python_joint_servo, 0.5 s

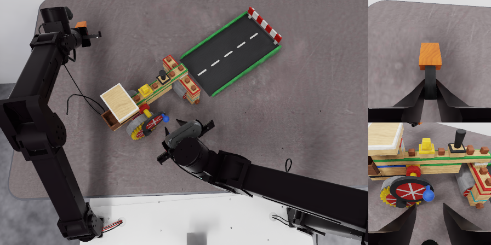R joints 65 91 53 3 27 17, 261 53 135, 72 45 -53, 53 -85 1, 36. L joints 5 135 113 -24 -1 0, 619 364 74, 68 7 -73, 10 -99 0, 14. Camera 76 32 765, 30 -1 -95, -5 -100 0
right.servo_j([1.126, 1.592, 0.917, 0.059, 0.475, 0.298])
right.gripper.move(0.036)
left.servo_j([0.090, 2.352, 1.976, -0.424, -0.013, 0.004])
left.gripper.move(0.014)

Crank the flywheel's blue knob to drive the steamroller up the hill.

right.servo_j([1.126, 1.594, 0.919, 0.065, 0.466, 0.285])
left.servo_j([0.036, 2.408, 2.145, -0.623, 0.336, 0.393])
left.gripper.move(0.000)
